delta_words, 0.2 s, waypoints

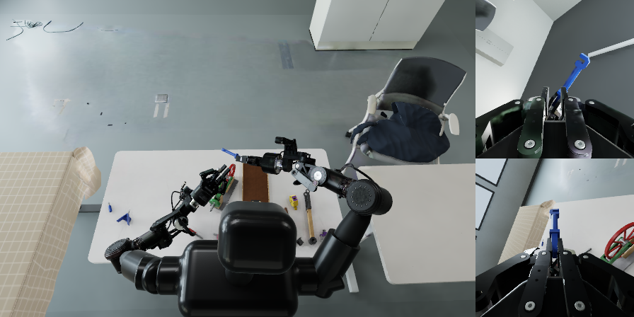R 24 868 559, -80 44 40, 58 73 36, 8. L -32 918 542, 66 -36 65, -65 -71 27, 19. Camera 1267, 1 84 54, 100 -2 0

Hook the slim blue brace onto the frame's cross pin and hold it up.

R right 1 up 1 away 2 tipaway 10 ccw 8 tipright 10 close 8 L right 0 tipaway 0 open 1
